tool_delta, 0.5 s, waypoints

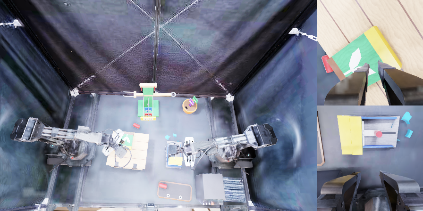R 221 1059 191, 6 100 7, 6 -7 100, 33. L -157 1062 242, 39 92 7, -57 31 -76, 8. Camera 1229, 5 91 42, 100 -5 0

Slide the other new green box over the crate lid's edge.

R500500500500500500501 L446534504464477498492
